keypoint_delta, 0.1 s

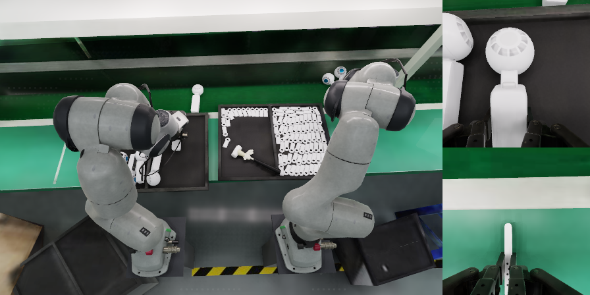R 638 1089 717, -1 100 0, 100 1 3, 10. L -239 1071 613, -1 95 31, 100 1 0, 42. Camera 1109, -2 89 46, 100 2 0

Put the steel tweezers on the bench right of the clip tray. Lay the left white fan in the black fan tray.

R500505500480500500520501501 L498505493529500500475501499
